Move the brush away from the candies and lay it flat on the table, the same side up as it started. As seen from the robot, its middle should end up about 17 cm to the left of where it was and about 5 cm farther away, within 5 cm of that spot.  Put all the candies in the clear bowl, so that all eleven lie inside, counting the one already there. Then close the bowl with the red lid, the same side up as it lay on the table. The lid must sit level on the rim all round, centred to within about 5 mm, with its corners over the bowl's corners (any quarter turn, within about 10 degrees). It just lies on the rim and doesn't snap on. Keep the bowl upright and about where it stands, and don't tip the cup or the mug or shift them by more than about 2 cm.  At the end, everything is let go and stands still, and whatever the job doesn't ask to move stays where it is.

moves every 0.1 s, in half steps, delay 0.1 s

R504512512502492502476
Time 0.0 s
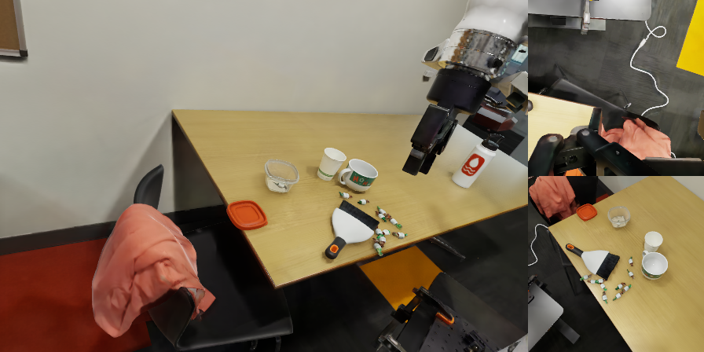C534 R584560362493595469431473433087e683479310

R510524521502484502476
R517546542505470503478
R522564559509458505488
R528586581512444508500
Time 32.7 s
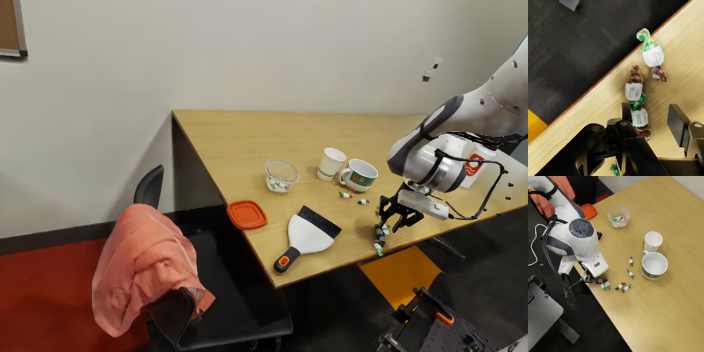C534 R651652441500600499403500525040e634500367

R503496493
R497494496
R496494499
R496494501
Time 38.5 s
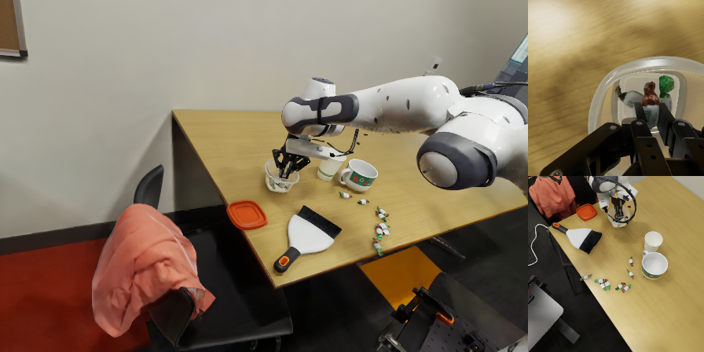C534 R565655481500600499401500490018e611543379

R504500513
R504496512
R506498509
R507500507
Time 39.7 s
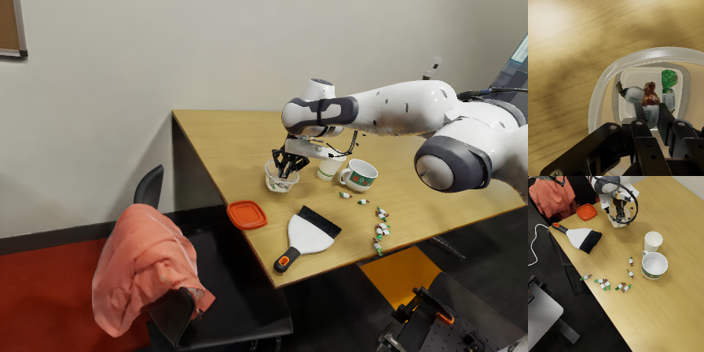C534 R565655482499600499400499491018e612545380

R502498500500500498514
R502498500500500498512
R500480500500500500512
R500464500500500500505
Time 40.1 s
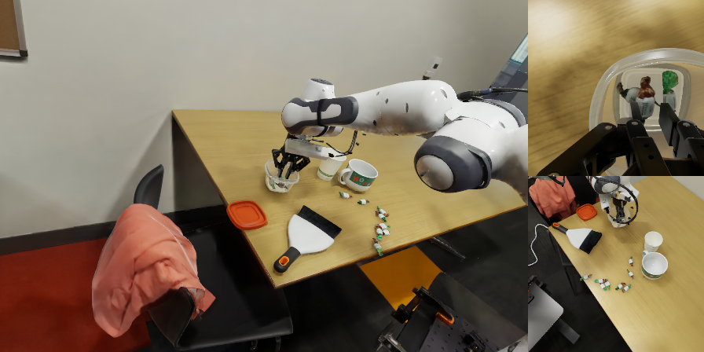C534 R565655482500600499400500491030e613545380

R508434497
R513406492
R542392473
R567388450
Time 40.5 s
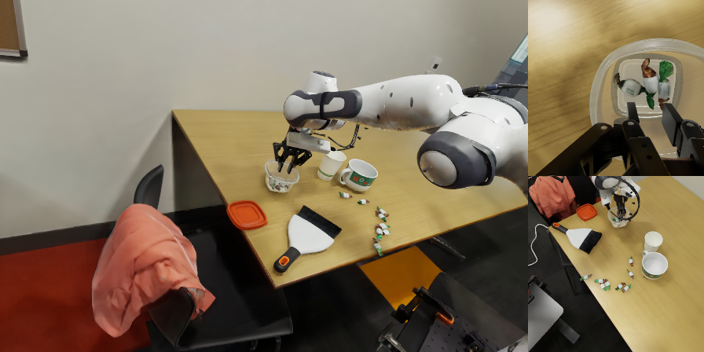C534 R565646484499600500400500491030e613539379

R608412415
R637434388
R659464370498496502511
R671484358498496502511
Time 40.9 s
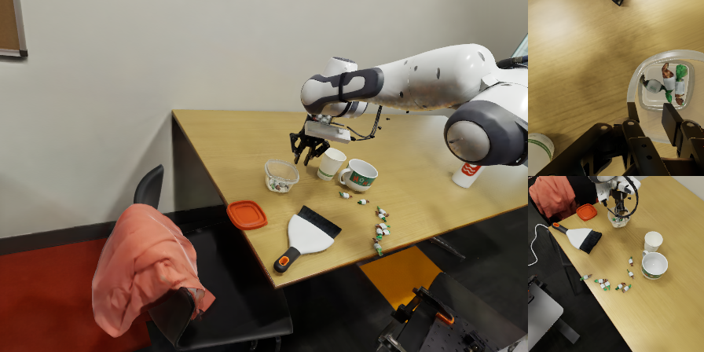C534 R583635476501600500400501493036e616520371

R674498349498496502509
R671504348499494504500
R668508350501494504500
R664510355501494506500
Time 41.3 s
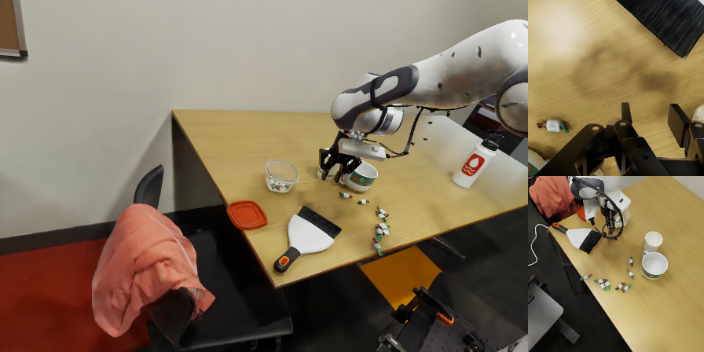C534 R604637462502600498400502493041e621507365

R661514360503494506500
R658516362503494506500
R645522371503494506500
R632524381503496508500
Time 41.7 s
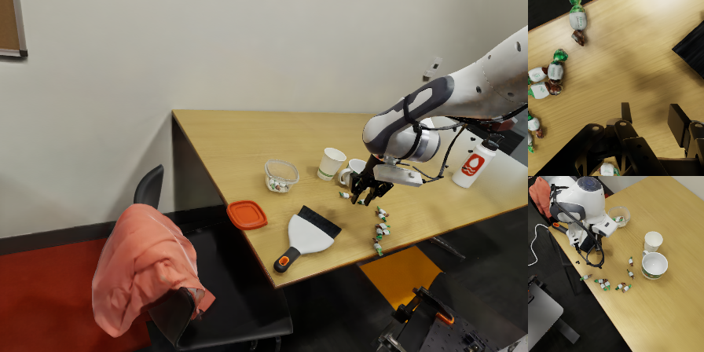C534 R630642443503600497400503492041e630497360

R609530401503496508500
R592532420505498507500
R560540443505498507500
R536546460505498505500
